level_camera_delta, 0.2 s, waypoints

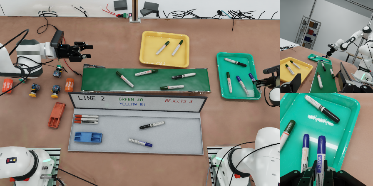R 750 1023 453, -14 90 41, 94 0 33, 17. L -232 836 536, 100 0 1, 1 -35 -94, 76. Camera 1092, 3 94 34, 100 -3 0

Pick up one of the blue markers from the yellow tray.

R496510506500501501483 L500500500500501500500
